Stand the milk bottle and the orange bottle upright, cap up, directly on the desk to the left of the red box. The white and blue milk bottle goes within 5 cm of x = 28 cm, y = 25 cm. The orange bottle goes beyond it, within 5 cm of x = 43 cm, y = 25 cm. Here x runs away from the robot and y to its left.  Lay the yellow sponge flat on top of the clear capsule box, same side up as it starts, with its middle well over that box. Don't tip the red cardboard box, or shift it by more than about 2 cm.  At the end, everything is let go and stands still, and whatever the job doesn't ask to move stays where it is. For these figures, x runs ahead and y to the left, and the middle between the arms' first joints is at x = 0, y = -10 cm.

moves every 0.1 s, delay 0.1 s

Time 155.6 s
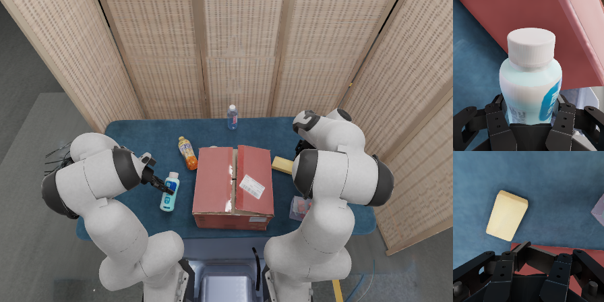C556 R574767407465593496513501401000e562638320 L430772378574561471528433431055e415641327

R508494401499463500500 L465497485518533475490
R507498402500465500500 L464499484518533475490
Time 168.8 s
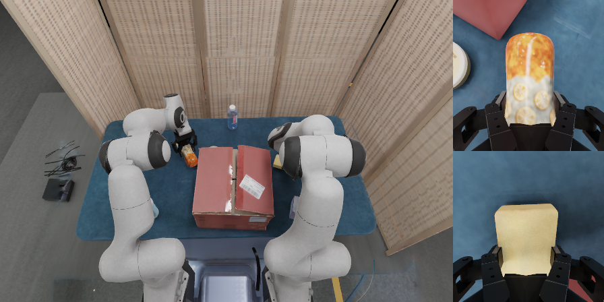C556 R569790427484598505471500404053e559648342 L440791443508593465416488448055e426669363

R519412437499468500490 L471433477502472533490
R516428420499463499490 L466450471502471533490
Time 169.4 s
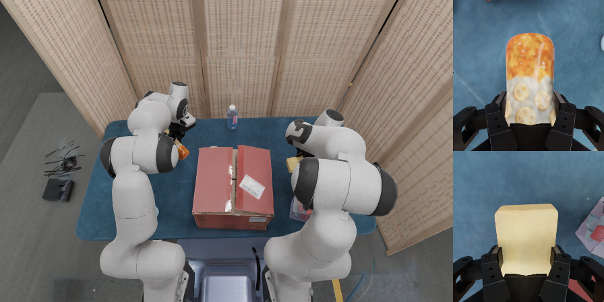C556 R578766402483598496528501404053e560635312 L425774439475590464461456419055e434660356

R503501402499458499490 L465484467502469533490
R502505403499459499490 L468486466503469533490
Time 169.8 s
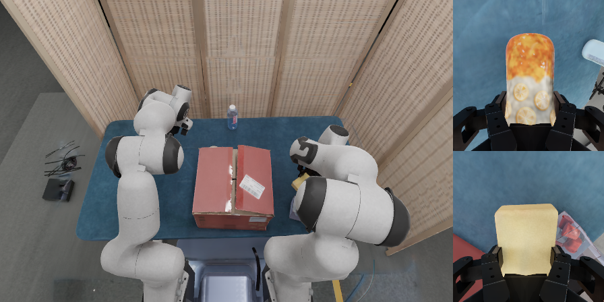C556 R581768379486598488565500424053e559634298 L414771432458579456504453412055e437661356

R497511439501479499490 L476497460502470533490
R497509455502485499490 L478499459502470534490
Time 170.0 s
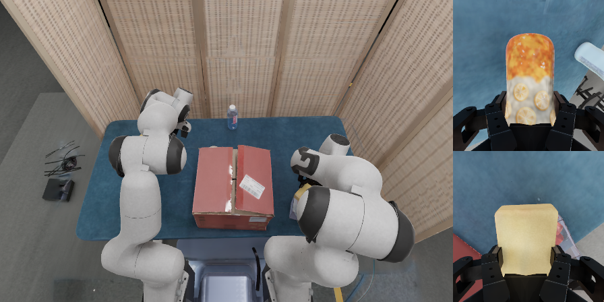C556 R581771369488598486574500433053e558633292 L410771427453572449525456414055e439663357

R497504471502491499490 L481501457502470534490
R497501480501495499490 L483502455502469534490
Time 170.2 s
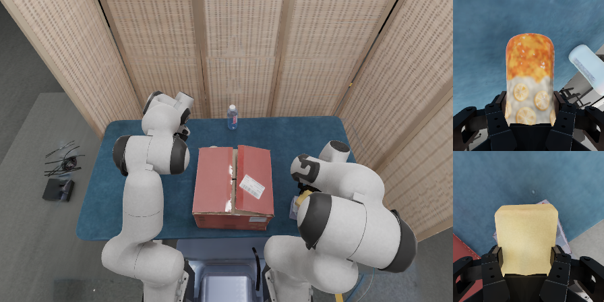C556 R581772366488598486577500436053e558633290 L408772423450566444540461417055e441664358

R497499485501497499490 L487504454502470533490
R498498487 L490506453501471532490
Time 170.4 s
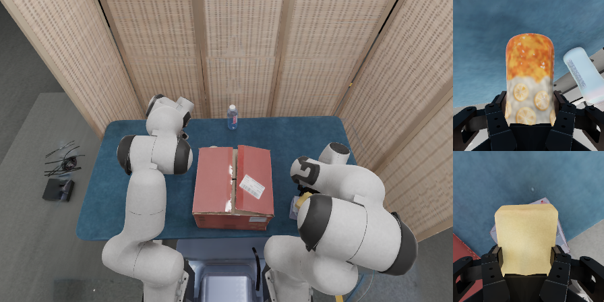C556 R581772365488598486578500437053e558634289 L405773417448558437559471424055e442667360

R498498487 L495506457501474527490
R498498487 L500506460501477522490
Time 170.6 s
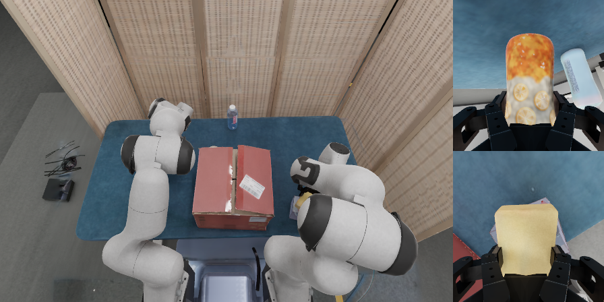C556 R581772365488598486578500438053e558634289 L402775411447549431572483432055e444670362

R497498489 L504504468501481516490
R497497492 L506501473501484511490
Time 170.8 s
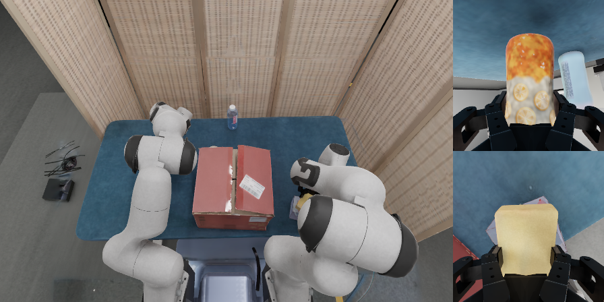C556 R581773363489598485579500439053e558634287 L401778406448542426581495441055e445673363

R497496497 L508497480501488506490
R498497500 L508495485500491502490
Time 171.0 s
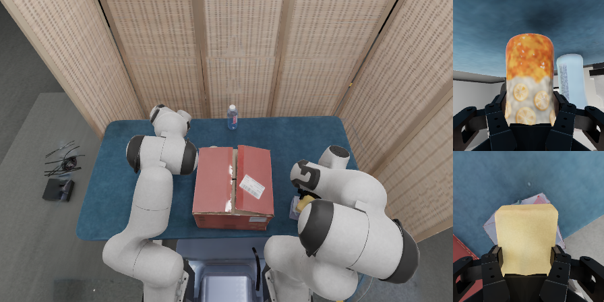C556 R580772362489598486579500439053e558634285 L401778404449540424583500445055e445674364

R499498502 L509493488500493500490
R500500502 L509493489500494499490
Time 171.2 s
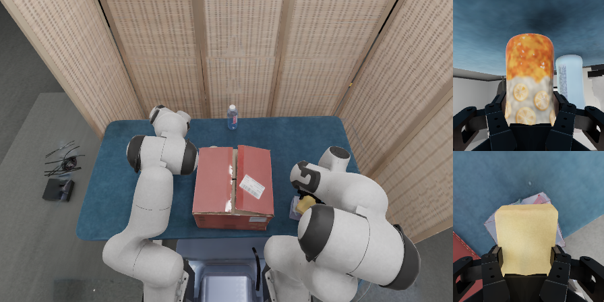C556 R580771362489599487579501439053e557634283 L400778403450540423584501445055e445674364

R500501502 L509494489500495499490
R500502501 L510494489499495499490
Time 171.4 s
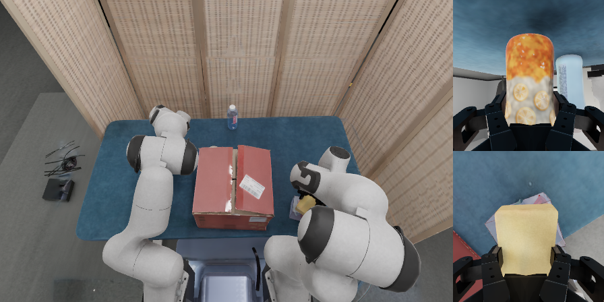C556 R580771362489599487579501439053e557634283 L401778403450540423584501446055e445674364

R500502501 L508494491499496499490
R500502501 L505495493500497499490
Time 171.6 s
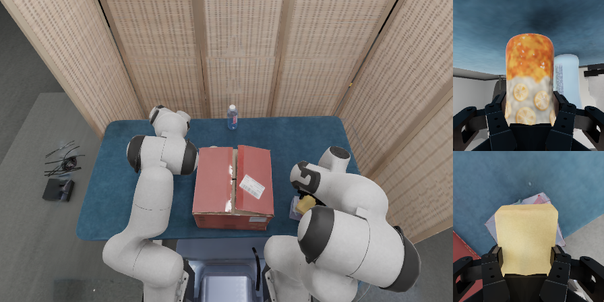C556 R580771362489599487579501439053e557634283 L402778401452539421586500448055e446674364

R500502502 L502496496
R500502501 L501496497
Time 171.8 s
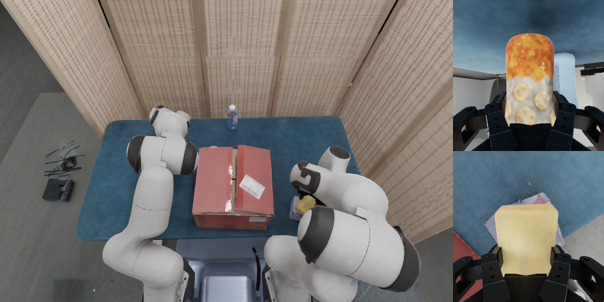C556 R580771362489599487579501439053e557634283 L403778401453539421586500449055e446674364

R501502501 L500498497
R501502501 L500499497
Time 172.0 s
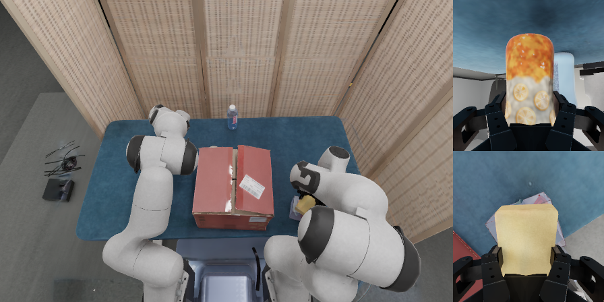C556 R580771362489599487579501439053e557634283 L403777401454540421586500449055e445673364

R502502501 L499501496
R502501501 L499502497
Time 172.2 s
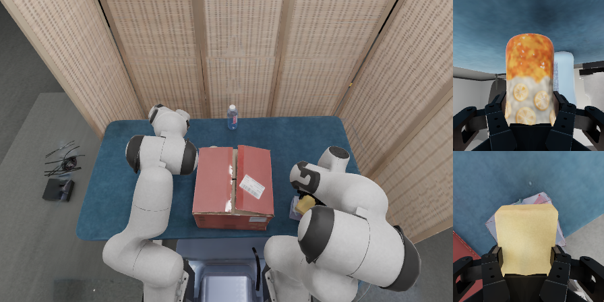C556 R580772362489599487579501439053e557634283 L403776401454540421586500450055e445673363

R502501502 L499502498
R502500503 L500502500
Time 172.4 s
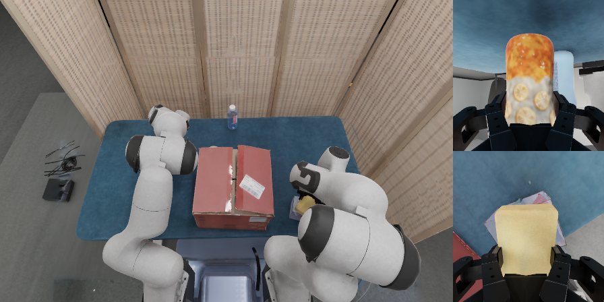C556 R580772361489598486579500439053e558634284 L403776400454539421586500450055e445673363

R501499503
R501499502 L500501502
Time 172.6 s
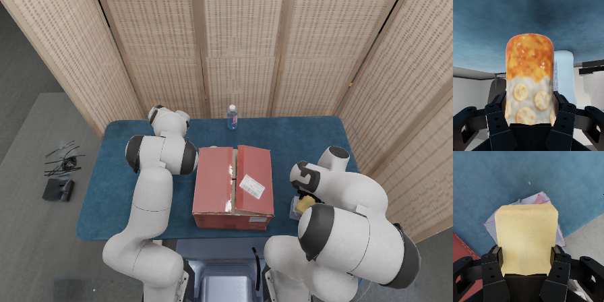C556 R580772362489598486579500439053e558634284 L403776400454539420587500450055e445673363

L500501502
L500501502
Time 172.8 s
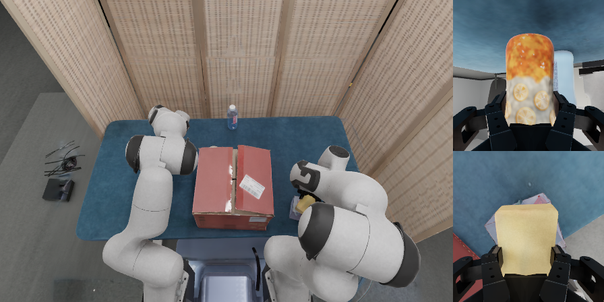C556 R580772362489599486579500439053e558634285 L403776400454540421586500450055e445673363

hold
hold
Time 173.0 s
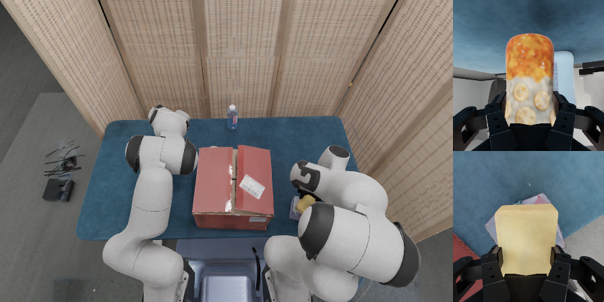C556 R580772362489599486579500439053e558634285 L403777400454540421586500450055e445673363

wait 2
R499505500 L500507501
R500510500 L499513501
R500514501 L499518502
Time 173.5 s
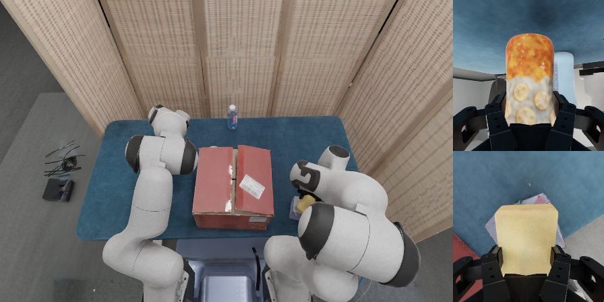C556 R580772362489599486579500439053e558634285 L403777401454541421586500449055e445673363

R499518501 L498521503
R499517501 L498521503
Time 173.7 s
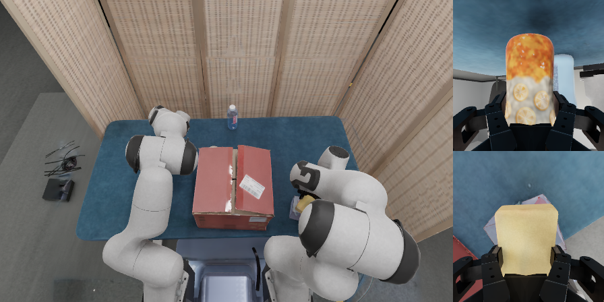C556 R581773362490599486579500438053e558634287 L403778401453541422586500449055e445673363

R498515500 L498519503
R498510500 L499515504
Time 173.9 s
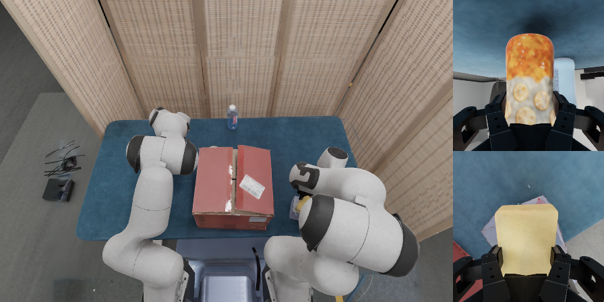C556 R581776363490598486579499439053e559634290 L403781400453541422586500449055e445674364

R498507500 L499511505
R497504500501500501532 L500509505499499500530
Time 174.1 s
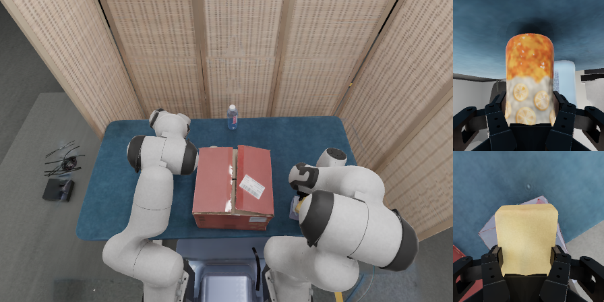C556 R581777362490598485579499439053e559633292 L403782400453540422586500449055e445675364

R497503501501500501532 L500507506499499500530
R497502501501500501532 L500507506499499500530
